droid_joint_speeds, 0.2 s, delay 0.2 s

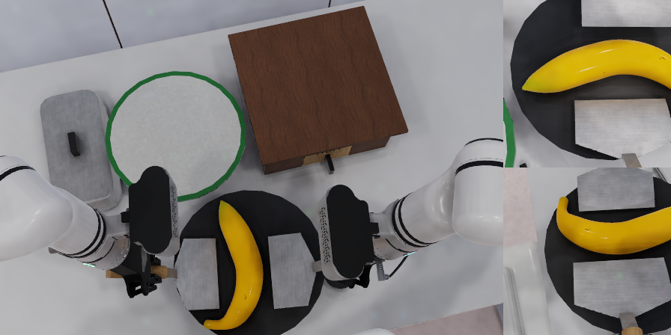R joints 31 89 -109 -121 -114 -97 164, 234 -125 170, 5 29 -96, 98 -17 -1, 18. L joints -60 -73 142 89 86 69 -137, 288 122 153, -9 -22 -97, -99 14 6, 18. Camera 109 27 1024, 32 -8 -94, -25 -97 0

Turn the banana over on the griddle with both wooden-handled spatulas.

[0.13, 0.05, -0.05, 0.06, -0.01, -0.04, 0.04, 1.00, -0.01, -0.04, 0.02, 0.06, 0.05, -0.03, -0.11, 1.00]
